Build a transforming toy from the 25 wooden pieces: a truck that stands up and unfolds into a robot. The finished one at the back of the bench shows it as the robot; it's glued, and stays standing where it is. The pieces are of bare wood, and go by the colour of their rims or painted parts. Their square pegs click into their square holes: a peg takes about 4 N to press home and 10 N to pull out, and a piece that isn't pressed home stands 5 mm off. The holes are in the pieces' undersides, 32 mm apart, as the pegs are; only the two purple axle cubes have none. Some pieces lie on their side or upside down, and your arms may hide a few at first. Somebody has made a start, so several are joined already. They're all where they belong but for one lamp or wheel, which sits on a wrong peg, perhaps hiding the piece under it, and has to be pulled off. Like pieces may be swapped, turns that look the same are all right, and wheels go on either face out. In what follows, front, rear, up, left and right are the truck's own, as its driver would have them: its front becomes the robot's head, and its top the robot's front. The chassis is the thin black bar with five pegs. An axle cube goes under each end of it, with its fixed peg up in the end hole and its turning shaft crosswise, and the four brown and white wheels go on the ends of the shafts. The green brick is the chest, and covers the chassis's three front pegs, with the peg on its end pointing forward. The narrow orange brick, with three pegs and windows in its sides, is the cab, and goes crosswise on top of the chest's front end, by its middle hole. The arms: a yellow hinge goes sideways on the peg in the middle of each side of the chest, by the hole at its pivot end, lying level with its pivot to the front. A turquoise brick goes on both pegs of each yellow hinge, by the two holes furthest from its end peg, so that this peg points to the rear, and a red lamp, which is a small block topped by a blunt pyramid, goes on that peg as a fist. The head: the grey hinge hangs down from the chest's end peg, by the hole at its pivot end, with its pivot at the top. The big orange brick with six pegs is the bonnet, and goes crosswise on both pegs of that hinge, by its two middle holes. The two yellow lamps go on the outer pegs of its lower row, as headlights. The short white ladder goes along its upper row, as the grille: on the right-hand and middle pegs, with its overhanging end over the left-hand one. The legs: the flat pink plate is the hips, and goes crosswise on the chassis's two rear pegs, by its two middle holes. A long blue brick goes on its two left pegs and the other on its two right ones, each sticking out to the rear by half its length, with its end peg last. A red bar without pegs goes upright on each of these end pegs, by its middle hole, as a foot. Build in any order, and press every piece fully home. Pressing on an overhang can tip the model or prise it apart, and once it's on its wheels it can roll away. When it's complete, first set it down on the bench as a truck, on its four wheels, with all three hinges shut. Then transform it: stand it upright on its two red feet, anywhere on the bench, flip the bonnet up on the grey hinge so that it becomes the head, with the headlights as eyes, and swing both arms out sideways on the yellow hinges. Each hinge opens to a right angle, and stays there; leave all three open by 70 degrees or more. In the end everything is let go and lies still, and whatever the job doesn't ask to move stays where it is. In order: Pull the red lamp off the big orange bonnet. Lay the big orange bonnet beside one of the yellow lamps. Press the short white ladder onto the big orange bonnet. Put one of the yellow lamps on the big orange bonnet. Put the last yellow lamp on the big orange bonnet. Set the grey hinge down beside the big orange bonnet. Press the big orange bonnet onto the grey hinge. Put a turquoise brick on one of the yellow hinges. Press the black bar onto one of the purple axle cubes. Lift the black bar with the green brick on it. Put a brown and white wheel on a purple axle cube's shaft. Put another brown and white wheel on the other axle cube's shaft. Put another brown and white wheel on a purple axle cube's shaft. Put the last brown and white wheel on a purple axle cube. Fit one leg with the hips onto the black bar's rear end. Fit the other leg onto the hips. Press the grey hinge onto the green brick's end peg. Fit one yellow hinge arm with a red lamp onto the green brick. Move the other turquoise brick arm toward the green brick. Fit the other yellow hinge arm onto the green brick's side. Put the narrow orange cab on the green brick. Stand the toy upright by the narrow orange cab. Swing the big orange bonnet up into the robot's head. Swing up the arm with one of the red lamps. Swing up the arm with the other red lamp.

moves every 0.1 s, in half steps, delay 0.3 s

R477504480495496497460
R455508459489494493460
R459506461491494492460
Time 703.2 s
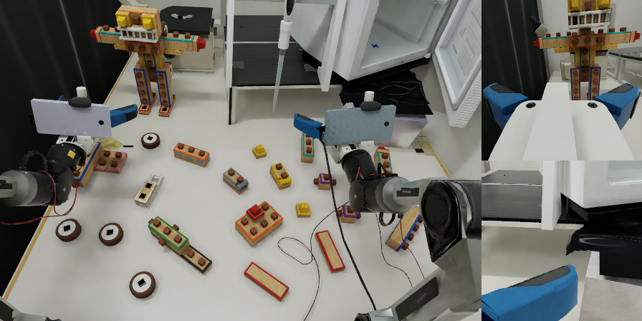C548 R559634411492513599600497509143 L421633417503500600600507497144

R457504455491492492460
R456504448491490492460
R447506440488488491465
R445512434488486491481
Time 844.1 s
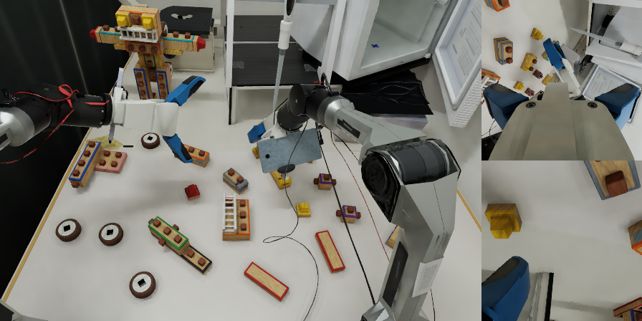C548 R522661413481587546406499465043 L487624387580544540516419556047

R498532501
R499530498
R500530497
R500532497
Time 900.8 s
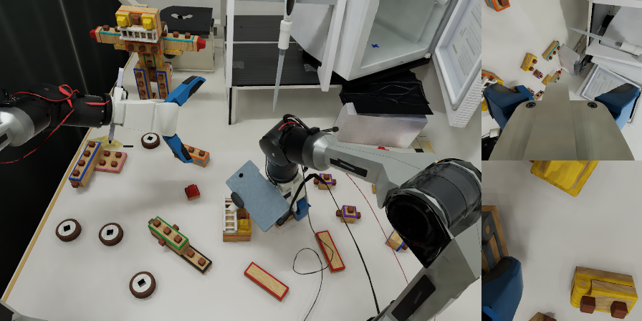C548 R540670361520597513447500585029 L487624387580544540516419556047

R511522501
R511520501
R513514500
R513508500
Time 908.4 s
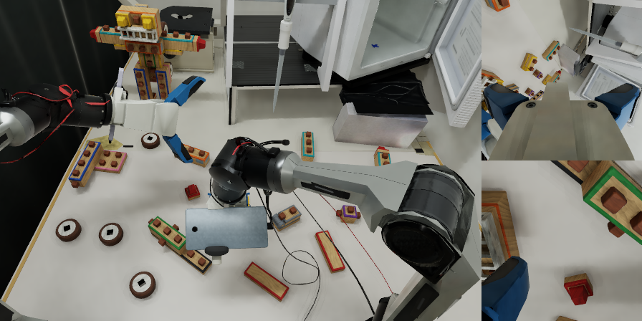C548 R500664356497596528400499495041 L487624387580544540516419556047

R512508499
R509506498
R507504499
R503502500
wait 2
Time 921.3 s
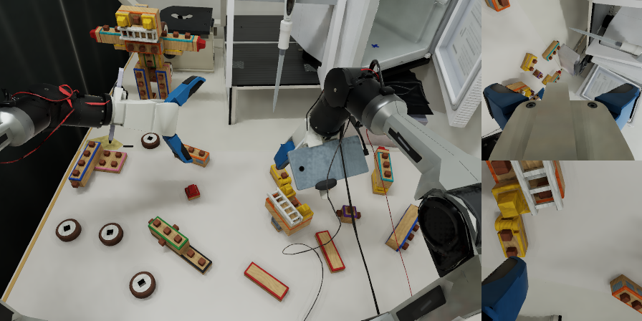C548 R536647380488596524405496469039 L487624387580544540516419556047

R542526573498524497500
R546528571498526497500
R546528568498524497500
R548532567498526497500
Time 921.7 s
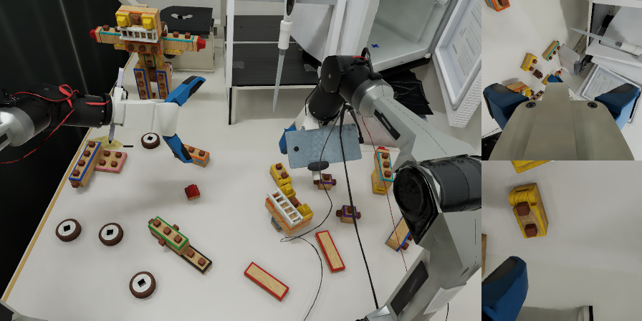C548 R541649393492596526402497481039 L487624387580544540516419556047

R547534560499524496500
R544532552499522496500
R538526542499516496500
R533522535499514496500
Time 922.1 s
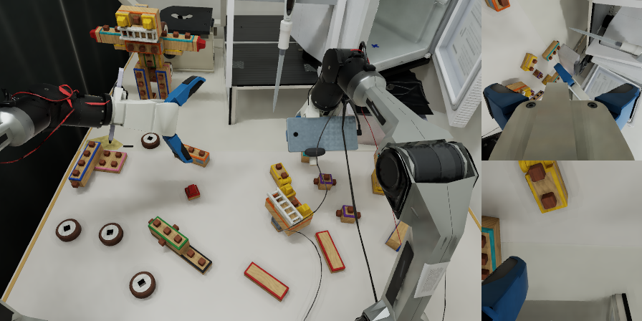C548 R547653404496596526400497494039 L487624387580544540516419556047

R531520529499512496500
R529520523498512497500
R525520516498510497500
R523518513498508497500
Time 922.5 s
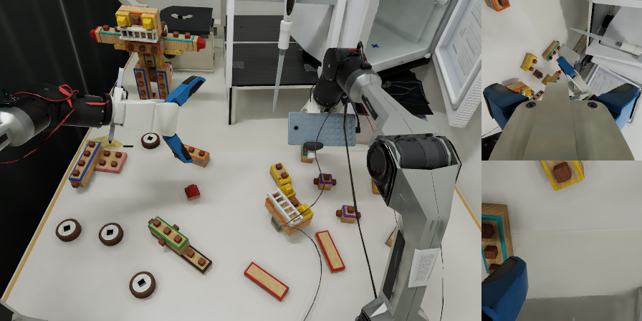C548 R551656411499596527400498503039 L487624387580544540516419556047

R520516512498508497500
R521516514499508496500
R521516511499508496500
R520514510498506497500
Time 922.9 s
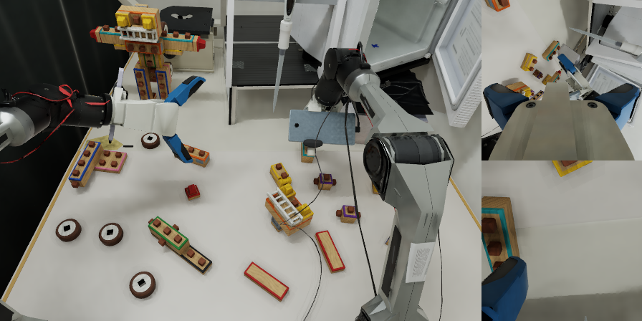C548 R553658415500596526400498507039 L487624387580544540516419556047

R516510508
R514508504
R510510500
R509510498
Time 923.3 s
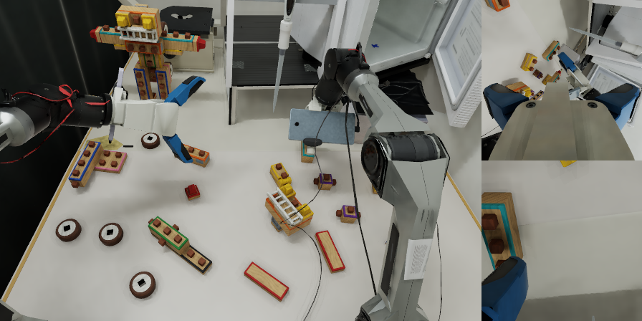C548 R555659416501596526401498510039 L487624387580544540516419556047

R509510498
R509510498
R509508498
R507504499
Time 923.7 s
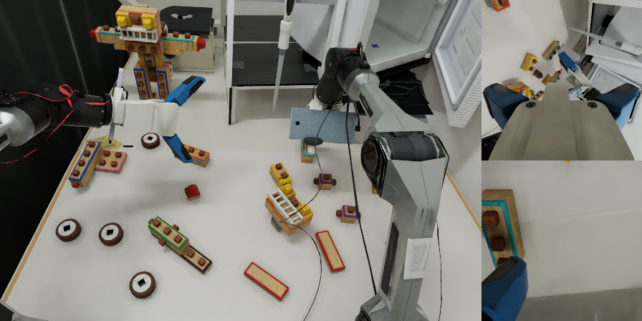C548 R556659417501596526401498510039 L487624387580544540516419556047

R504502499
hold
hold
hold
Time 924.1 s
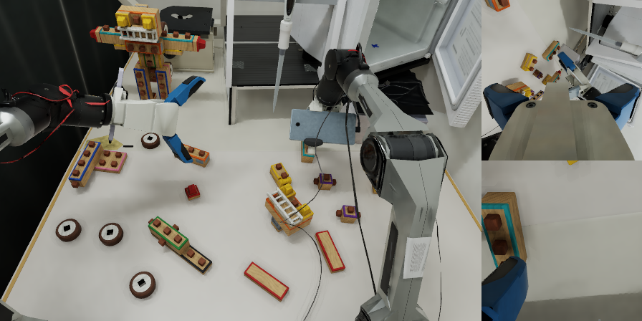C548 R556660417502597525401499511039 L487624387580544540516419556047

R500518503502500499515
R502534506502500499515
R501538507503500500507
R500536510
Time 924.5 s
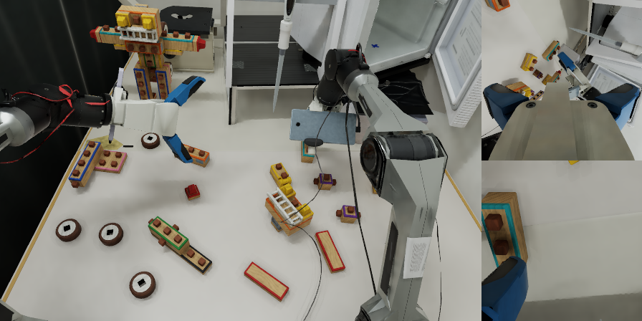C548 R557660417502597525401499511043 L487624387580544540516419556047

R500534510
R499530508
R499526508
R496522508
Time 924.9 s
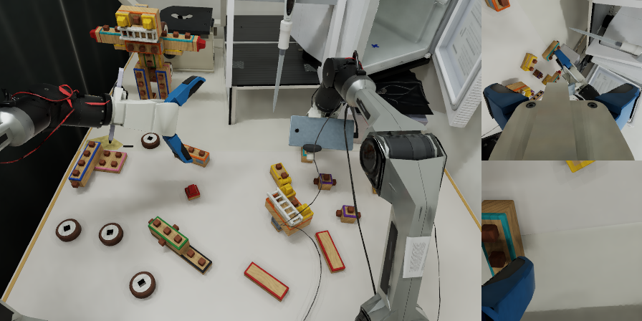C548 R557666417503597525401500512053 L487624387580544540516419556047

R496522508
R498522507
R497522505
R497516505
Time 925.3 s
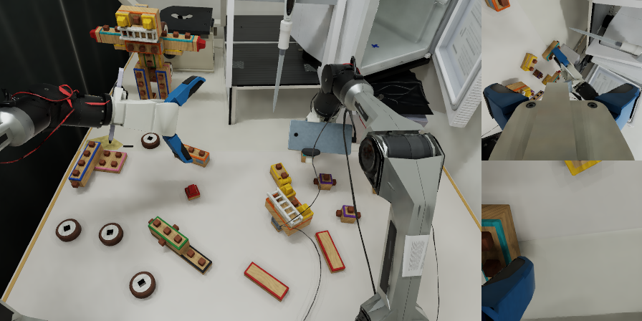C548 R558669417503597526401500512053 L487624387580544540516419556047

R497510505
R497506502
R497504502
R497504502
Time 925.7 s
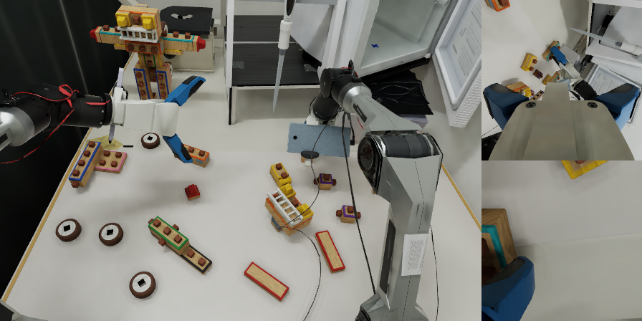C548 R558672418503597526401500512053 L487624387580544540516419556047

R497504505
R497502505
hold
hold
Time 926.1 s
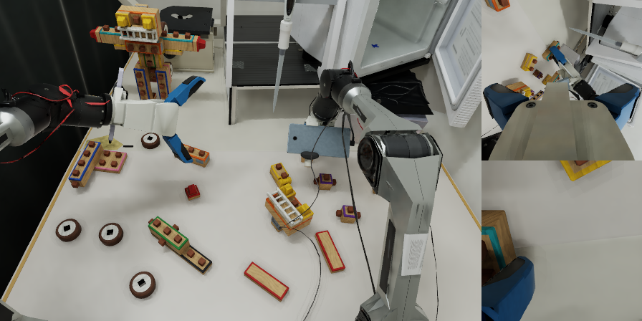C548 R558672418503597526401500512053 L487624387580544540516419556047

hold
hold
R499502498498500501460
R499500498500500500460
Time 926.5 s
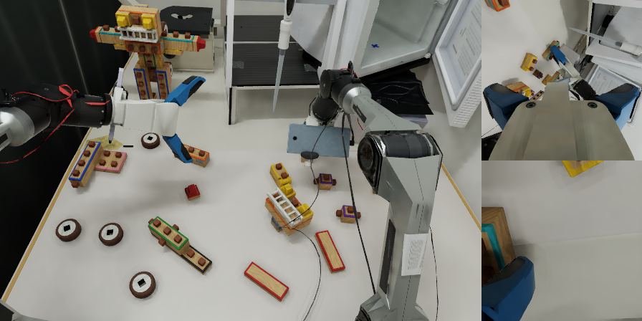C548 R557672418503596527401499512053 L487624387580544540516419556047

R499500498500500500462
R499500498500500500472
R500500500500500500472
R500500500500500500472
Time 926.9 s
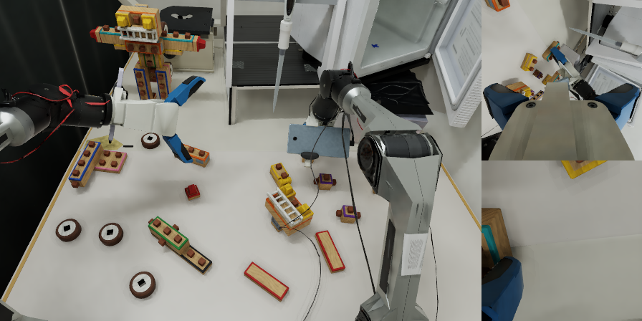C548 R557672418502596526401499511029 L487624387580544540516419556047

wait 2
R500478500
R499460498
R482440484500490500490
R463424473500482500490
R446424461502472499490
R433432451502466499490
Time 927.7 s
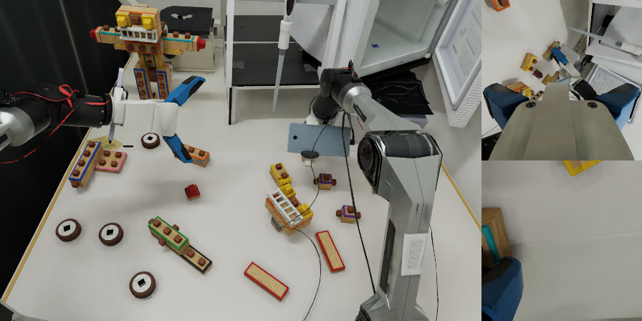C548 R557671418502597526401500511029 L487624387580544540516419556047

R441450457501470502490
R443462450500470500490
R441466442500468500490
R452470449500472500490
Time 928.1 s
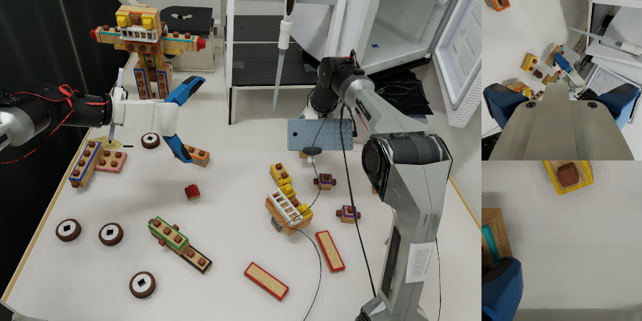C548 R550661412499597526400500498029 L487624387580544540516419556047

R453470453500474500490
R458474457501476502490
R464478457500478500490
R468480462500480500490
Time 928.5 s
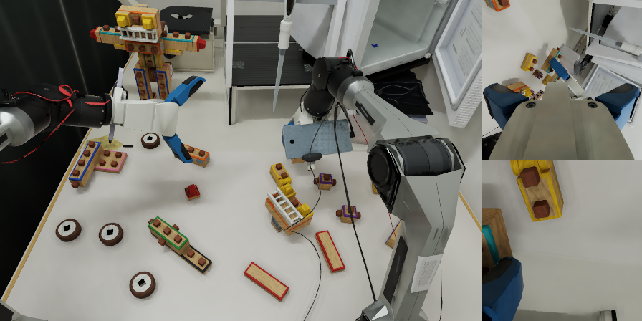C548 R543658405495597525402500482029 L487624387580544540516419556047

R475480474501486502490
R481488479501488502490
R484494482501490502490
R486498486501492502490
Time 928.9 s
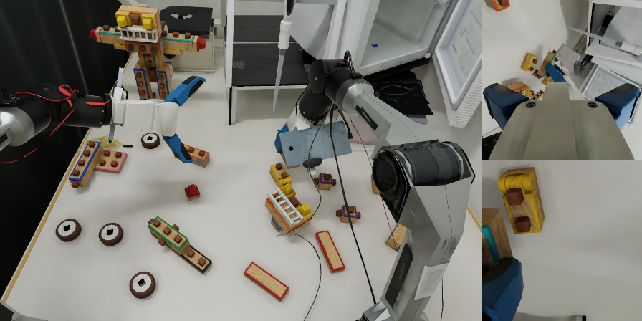C548 R538657399493597524404500472029 L487624387580544540516419556047

R485498491503494500490
R483496495504494502490
R483496495504492502490
R486492498507494502490
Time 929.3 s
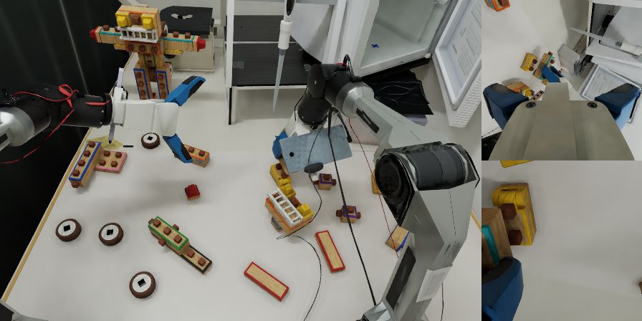C548 R536658395492597522406499467029 L487624387580544540516419556047

R488486501507496502490
R490484503507498502490
R491482505
R491482505
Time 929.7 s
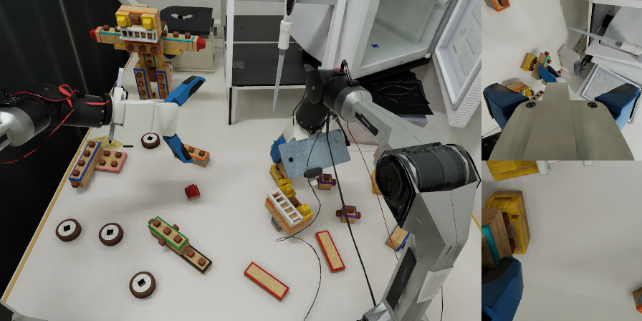C548 R535660394491597522406499465029 L487624387580544540516419556047

R491482505
R492486503
R495490504
R497494505
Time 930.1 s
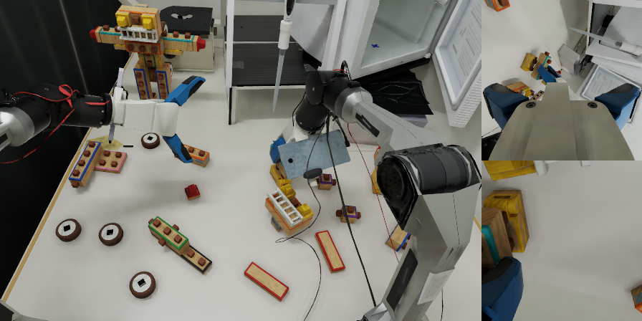C548 R535659394491597523407499465029 L487624387580544540516419556047

R498496504
R500498503
R500498503
hold
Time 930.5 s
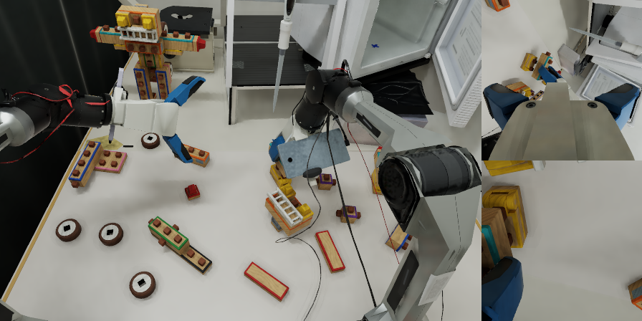C548 R534658394490597524407499464029 L487624387580544540516419556047

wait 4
R498506501
R497512500
R497516500
R496522495499500498490
R498522491
R500520490
R505518491
R505518491
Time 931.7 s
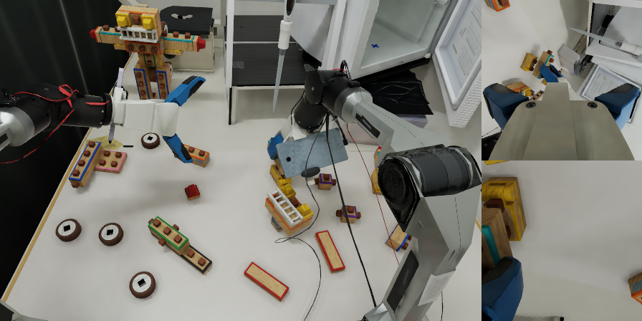C548 R533658396489596526407500464029 L487624387580544540516419556047

R505518491
R505518491
R505514493
R503510495
R503508498
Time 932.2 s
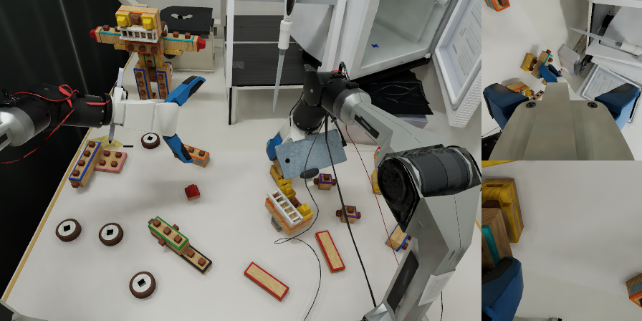C548 R533659395489596526407500463029 L487624387580544540516419556047

R502506499
hold
hold
hold
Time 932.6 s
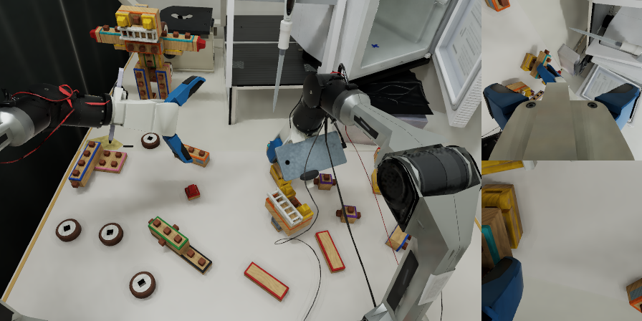C548 R533660394490596525407499464029 L487624387580544540516419556047

hold
R503504500
R503510500
R504516499
R504516499
R503510500
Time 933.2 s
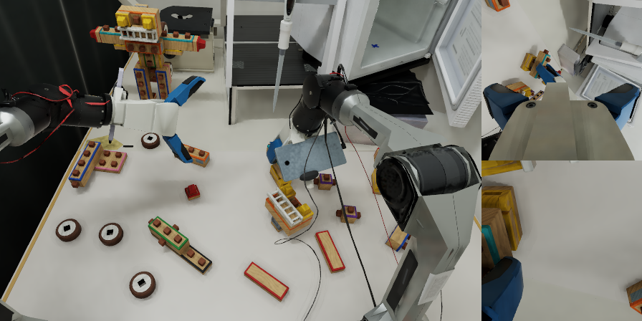C548 R533661394490596525407499464029 L487624387580544540516419556047

R502510496
R501510494
R501510494
R502510496
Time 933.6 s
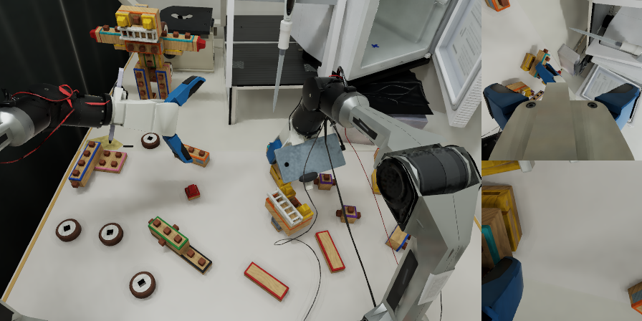C548 R533661395490596526407500464029 L487624387580544540516419556047

R502508496
R501508494
R502508496
R500508497
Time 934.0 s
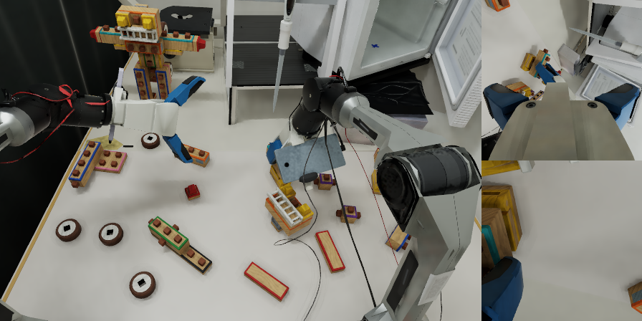C548 R533661395490596526407500464029 L487624387580544540516419556047

R500508497
R502508496
R502508496
R500506497
R500506497
R502506496
R500506497
R500506497
R500506497
R500496497
R500486497
R500486497
R500488497
R500486500
R500486500
R500486500
R500486500
R500488500
R500488500
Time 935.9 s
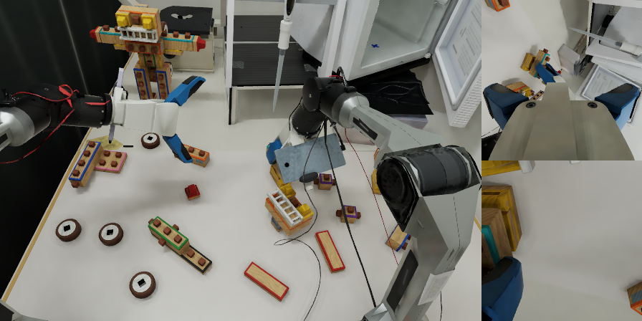C548 R533661395490596526407500464029 L487624387580544540516419556047

R500488503
R498488504
R499490506
R499490506
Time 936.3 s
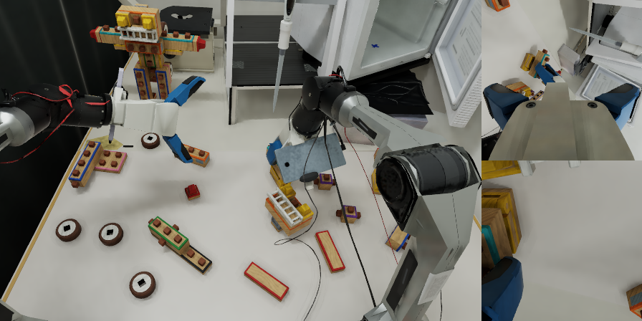C548 R533662394490596524407500463029 L487624387580544540516419556047

R498490507
R499492506
R499492506
R499494506
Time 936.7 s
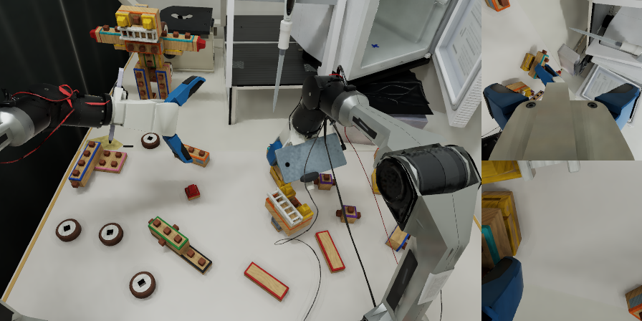C548 R533661393490597523407499463029 L487624387580544540516419556047

R498494504
R500494503
R500496503
R500496503
R500496503
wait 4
R502506503
R504510505
R505516506501500502490
R507520502
R507520499
R505518493
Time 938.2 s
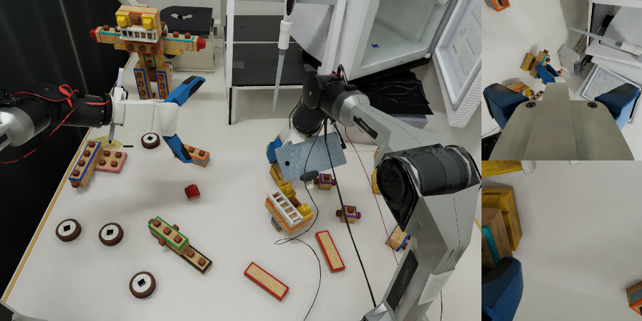C548 R533661395490596525407500464029 L487624387580544540516419556047

R502516493
R501516492
R502516493
R502516493
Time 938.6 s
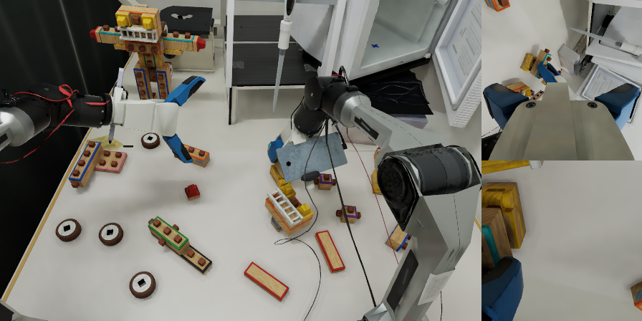C548 R534661396490596527407500464029 L487624387580544540516419556047

R501514494
R501512494
R501512494
R501512494
R501510494
